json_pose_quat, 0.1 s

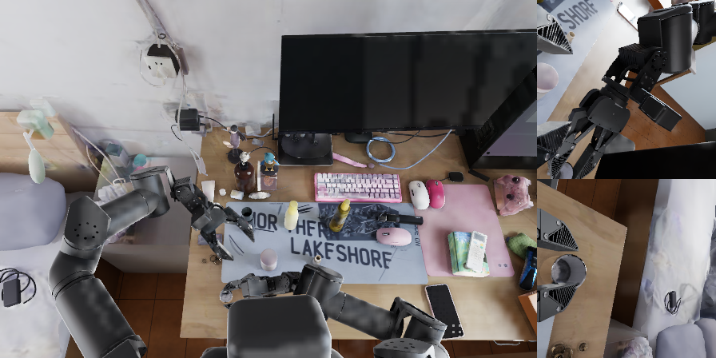R 236 132 72, -8 78 -62, 98 17 9, 38. L 339 78 219, -52 -64 -57, -57 76 -33, 76. Camera 38 7 1233, 46 0 -89, 1 -100 0
{"right": {"position": [0.236, 0.132, 0.072], "rotation": [0.309, -0.564, -0.701, -0.310], "gripper": 0.038}, "left": {"position": [0.339, 0.078, 0.219], "rotation": [0.370, 0.208, -0.861, 0.280], "gripper": 0.076}}

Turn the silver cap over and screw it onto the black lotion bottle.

{"right": {"position": [0.243, 0.119, 0.098], "rotation": [0.285, -0.450, -0.746, -0.400], "gripper": 0.024}, "left": {"position": [0.340, 0.079, 0.214], "rotation": [0.389, 0.211, -0.855, 0.271], "gripper": 0.075}}
